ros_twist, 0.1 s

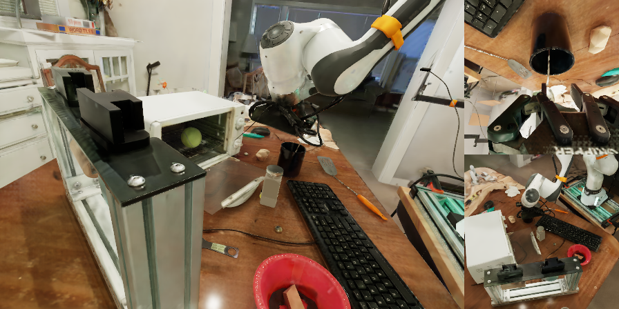R 501 -130 148, -20 -62 -76, 94 -33 2, 41. Camera 466 588 384, 28 -85 -45, -93 -36 11

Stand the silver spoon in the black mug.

twist: {linear: {x: 0.037, y: 0.103, z: 0.127}, angular: {x: -0.01, y: 0.01, z: -0.02}}
gripper: {position: 0.081}
